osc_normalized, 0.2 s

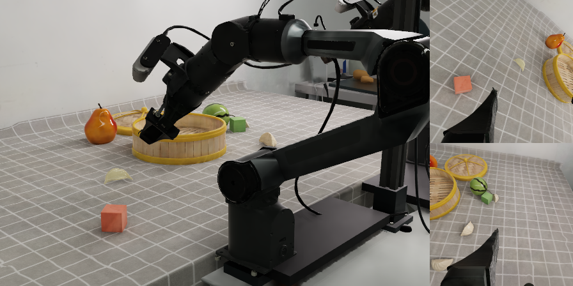R 238 -310 223, 79 -6 -61, 3 -99 14, 100. L 203 293 178, 78 -3 -63, 33 -84 44, 94. Camera -479 900 401, 65 -70 -28, -73 -68 0

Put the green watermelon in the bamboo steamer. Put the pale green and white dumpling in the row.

[0.153, 0.020, 0.057, -0.047, 0.088, 0.063, -1.00, 0.137, -0.008, 0.046, -0.119, 0.177, 0.096, -0.79]
